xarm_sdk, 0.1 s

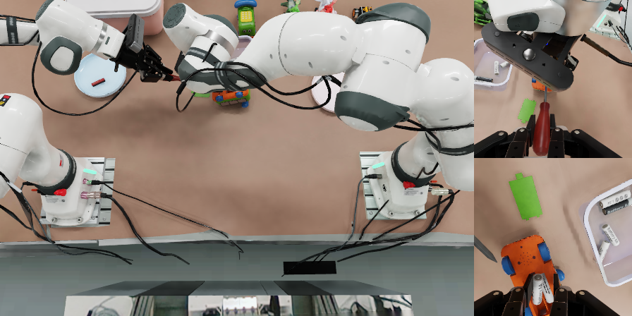R 297 17 88, 3 -31 -95, 93 -34 14, 30. L 290 197 164, -10 -71 -70, -97 -8 23, 23. Camera -242 -14 1030, 28 0 -96, -2 -100 -1
right.set_servo_cartesian([296.9, 17.3, 88.2, 171.6, 16.3, 67.5])
right.set_gripper_position(283)
left.set_servo_cartesian([290.0, 197.0, 163.6, 161.9, -42.9, -72.6])
left.set_gripper_position(217)

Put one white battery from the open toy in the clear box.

right.set_servo_cartesian([289.0, 18.9, 82.2, 172.9, 14.7, 65.4])
right.set_gripper_position(285)
left.set_servo_cartesian([289.8, 197.0, 163.6, 161.9, -42.9, -72.6])
left.set_gripper_position(3)
